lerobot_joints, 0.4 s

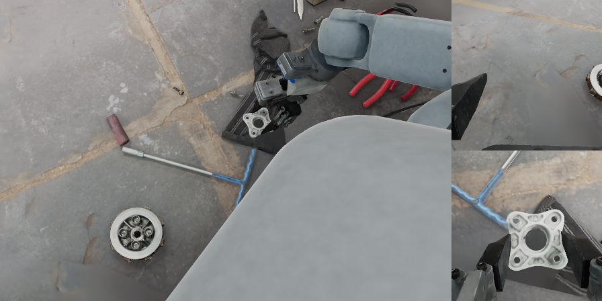R joints -85 36 21 85 7 -7 -45, 291 -358 97, 25 42 -87, 85 -52 0, 49. L joints 115 -74 -29 -123 -10 14 -1, 295 202 237, 80 -14 -58, -16 -99 1, 101. Camera 88 28 1203, 19 -25 -95, -80 -61 0
{"right_j1.pos": -85.1, "right_j2.pos": 36.3, "right_j3.pos": 20.8, "right_j4.pos": 85.4, "right_j5.pos": 6.7, "right_j6.pos": -6.9, "right_j7.pos": -45.4, "right_grip.pos": 48, "left_j1.pos": 115.3, "left_j2.pos": -73.8, "left_j3.pos": -29.0, "left_j4.pos": -123.3, "left_j5.pos": -9.9, "left_j6.pos": 14.5, "left_j7.pos": -0.7, "left_grip.pos": 100}

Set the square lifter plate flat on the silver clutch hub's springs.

{"right_j1.pos": -79.1, "right_j2.pos": 38.9, "right_j3.pos": 14.9, "right_j4.pos": 90.2, "right_j5.pos": 2.1, "right_j6.pos": -12.3, "right_j7.pos": -46.5, "right_grip.pos": 5, "left_j1.pos": 115.3, "left_j2.pos": -73.8, "left_j3.pos": -29.0, "left_j4.pos": -123.3, "left_j5.pos": -9.9, "left_j6.pos": 14.5, "left_j7.pos": -0.7, "left_grip.pos": 100}
